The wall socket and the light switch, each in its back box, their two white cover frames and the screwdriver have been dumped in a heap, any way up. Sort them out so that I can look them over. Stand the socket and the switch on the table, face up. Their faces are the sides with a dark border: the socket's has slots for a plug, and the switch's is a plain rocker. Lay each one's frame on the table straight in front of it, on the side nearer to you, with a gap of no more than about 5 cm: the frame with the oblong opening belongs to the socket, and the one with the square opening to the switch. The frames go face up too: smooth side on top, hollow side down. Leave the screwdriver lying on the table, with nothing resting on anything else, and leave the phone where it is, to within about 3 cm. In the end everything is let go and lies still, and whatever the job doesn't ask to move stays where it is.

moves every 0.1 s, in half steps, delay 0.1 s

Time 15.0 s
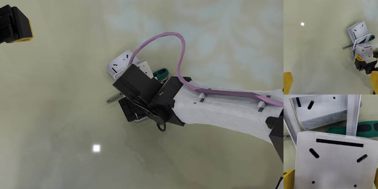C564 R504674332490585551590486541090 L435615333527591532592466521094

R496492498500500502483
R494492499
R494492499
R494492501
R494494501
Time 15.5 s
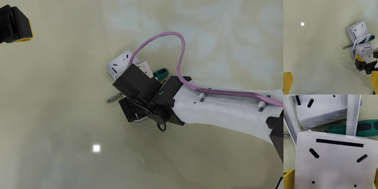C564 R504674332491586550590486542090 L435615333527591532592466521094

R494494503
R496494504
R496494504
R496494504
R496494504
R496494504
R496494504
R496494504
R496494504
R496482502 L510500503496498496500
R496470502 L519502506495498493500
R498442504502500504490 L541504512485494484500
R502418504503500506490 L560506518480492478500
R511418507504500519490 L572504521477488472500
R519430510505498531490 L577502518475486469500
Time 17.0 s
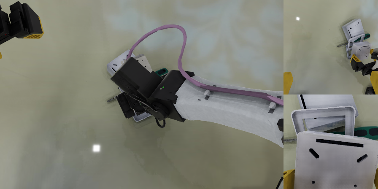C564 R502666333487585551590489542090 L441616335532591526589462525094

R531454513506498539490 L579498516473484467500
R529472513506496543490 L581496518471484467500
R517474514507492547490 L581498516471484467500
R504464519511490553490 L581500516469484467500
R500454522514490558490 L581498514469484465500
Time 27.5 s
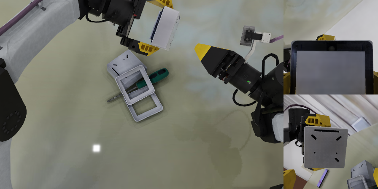C564 R534631345422492561534577554094 L513630356588547492536446576086

R543512510475508453500 L417582528527516553490
R552524499469508451500 L411584525527516555490
R563538470463508450500 L411578525527516555490
R570544449460508454500 L413572525527516553490
R554542445466504462500 L428562519521512546490
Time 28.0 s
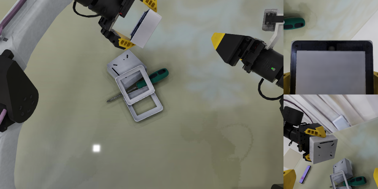C564 R545626346428516568558568545094 L501638363574567496555442560086

R542538444469500471500 L424564520521512546490
R535532447472500475500 L419566528525512549490
R526522460480498482500 L410568537531514553490
R513508473489498491500 L403568542533514556490
R502504484494496495500 L401568544533516556490
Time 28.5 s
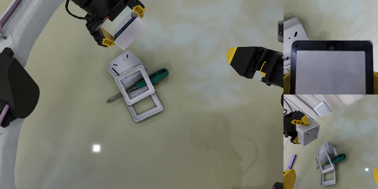C564 R554631339436539566571563532094 L491645368558582503572447544086

R499500492 L401572544532516558490
R500492496 L401572546534516558490
R500488498 L401566548536516558490
R500486500 L400548552541516556490
R498488500 L402528558547516555490
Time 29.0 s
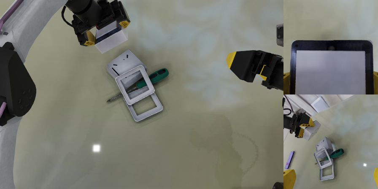C564 R554632337436542564572562531094 L477659374535593512589464528086

R498490500 L399510560551516553490
R498494500 L401502564553516552490
L401500566553516552490
L403502569553516552490
L422492556542510542490
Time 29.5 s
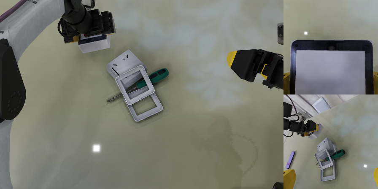C564 R554631337435541564571562532094 L464668380514595529598483509086

L437494550537506536490
L447494543533504529490
L450502533527502527490
L455494528522498522490
L461488526520496518490
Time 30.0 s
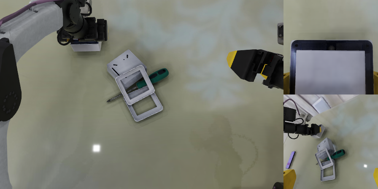C564 R554631337435541564571562532094 L458675385505591540600495500086

L466490523517494514490
L466500515513492513490
L467502513511492513490
L467504511511492513490
L465504511509492513490
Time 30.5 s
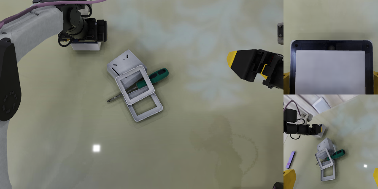C564 R554631337435541564571562532094 L458676387504589544600496498086

L465506509507492513490
L467506511507492513490
L467506509507492513490
L467506505505492515490
L468508503505492515490
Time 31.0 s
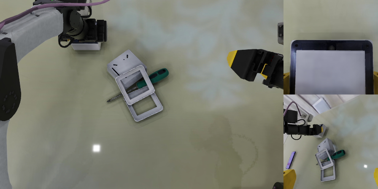C564 R554631337435541564571562532094 L458677387504589546600496498086

L467506505505492515490
L468506503505492515490
L467504505505492515490
L470502503503492512514
L477498506503494508510
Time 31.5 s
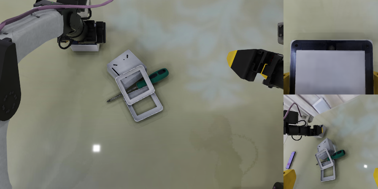C564 R554631337435541564571562532094 L456678387501589546600499500086

L484498502501496506508
L492500499
L496502496
L499502494
L501502494
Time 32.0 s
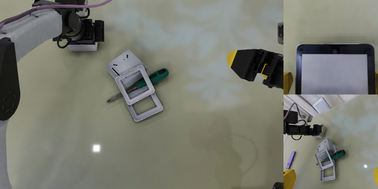C564 R554631337435541564571562532094 L453677388497587548600502502094

L501502494
L501502494
L501502494
L501502494
L500502496
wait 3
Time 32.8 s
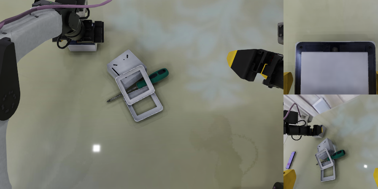C564 R554631337435541564571562532094 L453678388497588547600503502094

hold
R486510501499498492460 L506496501
R472518503497496486460 L508492499
R449532505493492473460 L509474495
R438544512490490463477 L511454491
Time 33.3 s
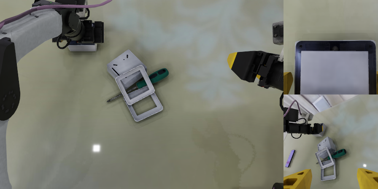C564 R550631337434542562572560535050 L453678387497588547600503502094

R457546512489496465487 L509450493
R461556512488498459500 L509428495506500497500
R459560510487498454500 L509416495508498497500
R463552510488498461500 L508422497508498497500
R461556510488496457500 L497422486508500497500
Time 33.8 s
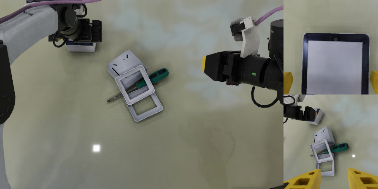C564 R536637338439558554579547540032 L452672384496589545600503502094

R459560508489496455500 L487424469506498497500
R465552509490496459500 L485438466
R467554505490496461500 L477448453
R473552505490498459500 L465458448
R467552507490496457500 L454464439
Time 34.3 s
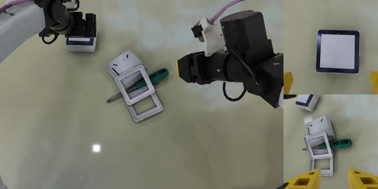C564 R525644340449572547585532543032 L450660378497588548600503502094

R459556504488492457500 L454456439
R464558502489494455500 L458452441
R468558501489494455500 L462454440500502496500
R486548497489498465500 L478470462
R490548497489496465500 L485480470
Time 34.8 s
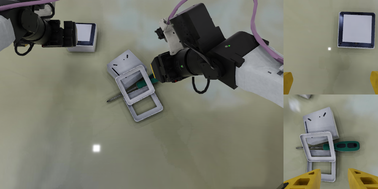C564 R512650342462583540586517548032 L439651365495588548600503505094

R490548497489496465500 L490492477498504496500
R480550500491494465500 L491494473496504496500
R485552492489494467500 L490488479
R501544490491498471500 L497486488
R511542495492500477500 L503490492
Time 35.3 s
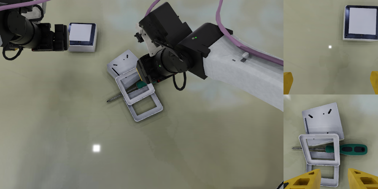C564 R505654343471589536586507551032 L436649361496588546600503504094

R514540497496500481500 L504496496
R512542499496500483500 L504498496
R510544499496500483500 L504498498
R506544501495498485500 L504498498
R504542502497498488500 L504496500
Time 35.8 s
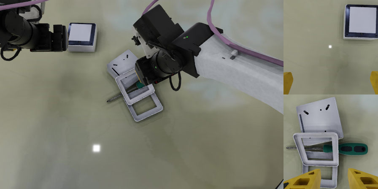C564 R506658343476591535586504551032 L436649360496589546600503504094

R502536502497498488500 L502496500
R504528502499498490500
R506524501499500490500
R506522499499500490500
R508522497499500490500
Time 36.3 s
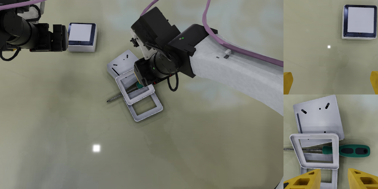C564 R505660344476591534586503551032 L436648360497589546600501503094

R508522497497500490500
R508520497497500492500
R506516497497500494500
R506508497
R504502496
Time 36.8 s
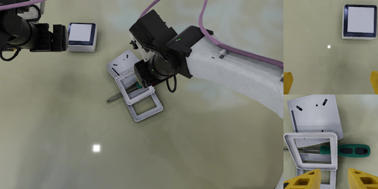C564 R505663344479592534586501551032 L436648360497589546600501503094

R502502496
hold
hold
hold
hold
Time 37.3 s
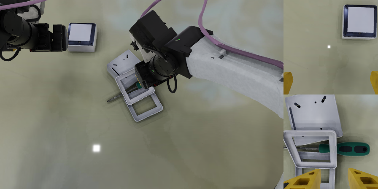C564 R506663344480592533586500551032 L436648360497588547600501503094

R498506502500500498500
R496512504
R493524507503502494500
R493534511503504490500
R491536513505506492500
R490532517505506494500
R494516516506506499500
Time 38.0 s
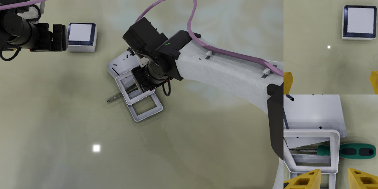C564 R505669344486594532586495551032 L436648360497588547600501503094

R494508516506506501500
R492506515506506503500
R494510516504506502500
R496514516504506502500
R498514516502506502500
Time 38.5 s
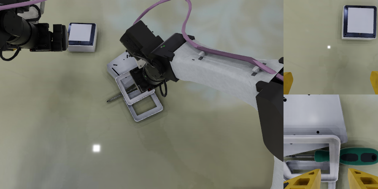C564 R504672345488593534586493550032 L436648360497588547600501503094

R498514516504506502500
R498516516504504504500
R498512516504504504500
R501510512
R501510506
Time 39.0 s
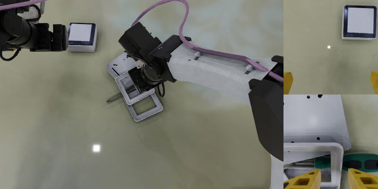C564 R503674347487593535586493550032 L436648360497588547600501503094

R504508504
R504508504
R506508505
R506508503
R506508501498504500468
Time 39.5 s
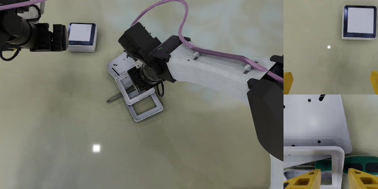C564 R503674347487592536586493550032 L436648360497588547600501503094

R508508499498504500468
R506506499498502498488
R506506497
R504506496
R504506496
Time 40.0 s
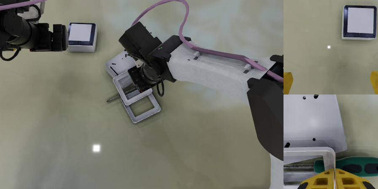C564 R503675348487592536587493549001 L436648360497588547600501503094

R504506496
R504506496
R504506496
R504506496
R504506496
R504506496
R504506496
R504506496
R504506496
R504506496
R504506496
R504506496
R504506496
R504498498
R504492498
R502472498
R502454498
R502438500
R493420505
R487424511505500507499
R480430516509500511499
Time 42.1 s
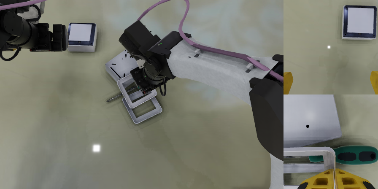C564 R506673345493595531587491549001 L436648360497588547600501503094

R478436520513500513499
R476438522513498515499
R474438523514498518499
R472438523514498518499
R472440521514498518499
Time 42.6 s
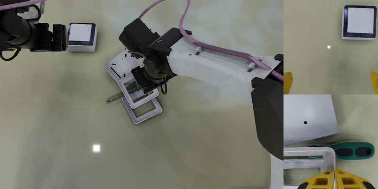C564 R507672345494595530587490549001 L436648360497588547600501503094

R474446517513498515499
R481460512509498511499
R487482505503498506499
R494502497
R499510494
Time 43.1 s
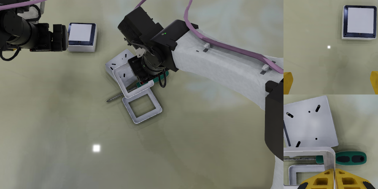C564 R504664348488592536587493548001 L436648360497588547600501503094

R500510496
R500510496
R502510496
R502510498
R504510498
R502510496
R502510496
R502508496
R504508498
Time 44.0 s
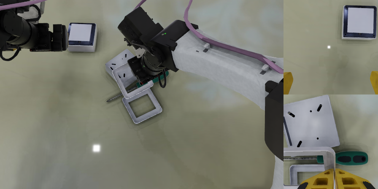C564 R503664348487593535587494549001 L436648360497588547600501503094

R502506498
R502506498
R500504500
R502504500
hold
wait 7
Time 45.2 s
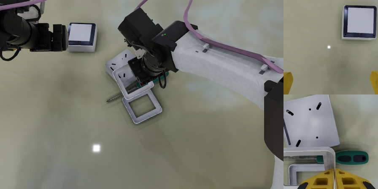C564 R504665348487593535587493549001 L436648360497588547600501503094

hold
hold
R502494502506496503499 L510496497497496494460
R502486504513492507499 L521492494491494489460
R503470508525484513499 L539484488480488478460
R500438518538478522499 L554476485473484467477
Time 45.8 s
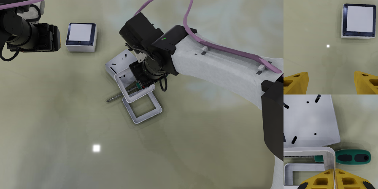C564 R505669346488593534586492551001 L437648360499589545600499504050

R493406531549472531499 L565478478466482460487
R486394541554470538499 L572486467458480458500
R484398543556468538499 L574488459454480457500
R482404538555466536499 L575488457452480457500
R480406536555466534499 L573486455452478457500
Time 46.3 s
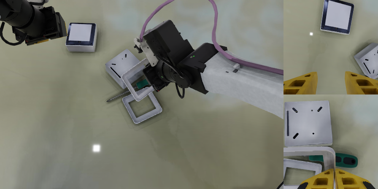C564 R509662348471582550578490562001 L447642359516594532596478516033

R478398536557466536499 L573482455452478457500
R478394534559464536499 L575480455452478457500
R481390532559464536499 L577480456452480457500
R481386528559464536499 L577478458452480457500
R481384524560462538499 L576478460452480455500
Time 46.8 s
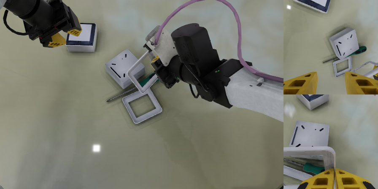C564 R510655351451563560567484572001 L459638355538592514585460533033

R484384520560462538499 L576474460452480455500
R484382518561462536499 L576472461452480455500
R484378516563462537499 L578470464452480455500
R485378513563460537499 L580468466452480455500
R489384509563460535499 L580468468450480455500
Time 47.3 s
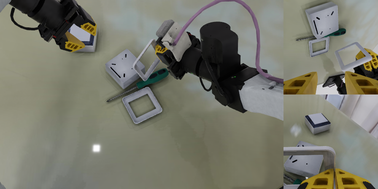C564 R510646356431537562556474578001 L471633350559580500569449552033

R489396505559460532499 L579466470452480455500
R488422497546470525499 L559478476461486466500
R491428493542472522499 L554482479463486468500
R493430491540472520499 L550480481467488471500
R498432496538476520499 L550480481469488471500
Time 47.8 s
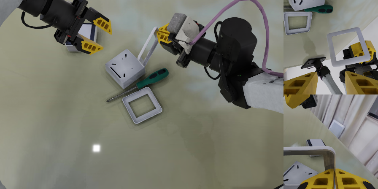C564 R510635358417512555547462580001 L481629347575565492551449569033

R500442496531482515499 L540478484478492478500
R497444494527484515499 L536478486486494482500
R496446496523488512499 L531476487491496487500
R498452498519490512499 L530480485493498489500
R500456500517492510499 L530482485495500491500
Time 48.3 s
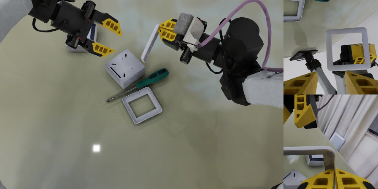C564 R510632358412501548542455579001 L487630346581558490544452576033

R500456502517492510499 L526484485495500491500
R502456504517494510499 L526484485495500491500
R502456504515494510499 L522484484495500491500
R502458504513496509499 L518480486497500494500
R500460504511496509499 L513478487497500494500
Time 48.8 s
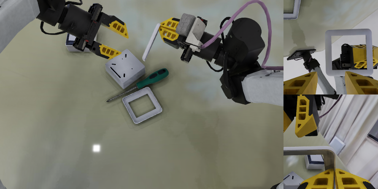C564 R510630357411497545541453578001 L490632346582556489542453577033

R500464504509498507499 L509476487497500494500
R500466504507498507499 L510478485497500494500
R502466504507498507499 L508478485497500494500
R502470502508500505499 L508478485497502494500
R502480500 L507480487
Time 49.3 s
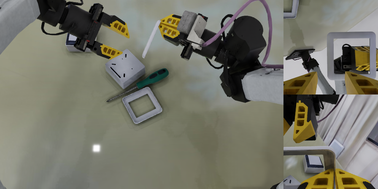C564 R510627358410493544541451577001 L491631345583555490541453578033

R500490498 L505488490
R500492498 L503494494
R500492498 L500496496
R500492498
R500492498
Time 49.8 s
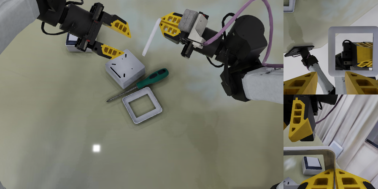C564 R510626358410492543541451577001 L492629344584553488541453578033

R500494498
R500494498
R500496498
hold
hold
